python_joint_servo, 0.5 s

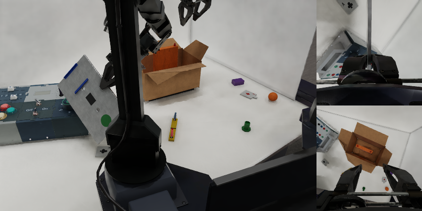R joints 27 16 -16 -1 70 1, 457 -67 292, 30 15 -94, 44 -90 0, 66. L joints -33 -4 38 43 80 -84, 272 282 205, 15 70 -69, -56 64 53, 6. Camera -395 415 586, 76 -33 -56, -39 -92 0
right.servo_j([0.464, 0.274, -0.272, -0.022, 1.216, 0.014])
right.gripper.move(0.066)
left.servo_j([-0.584, -0.062, 0.663, 0.754, 1.395, -1.460])
left.gripper.move(0.006)

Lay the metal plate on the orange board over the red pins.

right.gripper.move(0.067)
left.servo_j([-0.884, 0.074, 0.649, 0.961, 1.502, -1.495])
left.gripper.move(0.000)
